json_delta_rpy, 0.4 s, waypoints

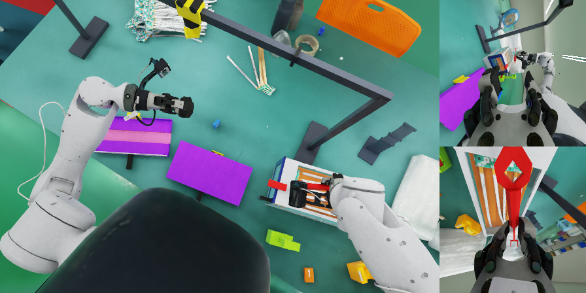R 414 -249 242, 28 -4 -96, 87 44 23, 18. L 393 210 312, 43 -90 -11, -18 -21 96, 49. Camera 198 -7 982, 20 12 -97, 52 -85 0

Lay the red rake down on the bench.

{"right": {"position": {"x": 0.9, "y": 48.3, "z": 5.0}, "rotation": {"roll": 8.2, "pitch": -7.2, "yaw": 4.6}, "grip": 0.00}, "left": {"position": {"x": -16.3, "y": -19.0, "z": -19.6}, "rotation": {"roll": -5.2, "pitch": 8.8, "yaw": -6.8}}}
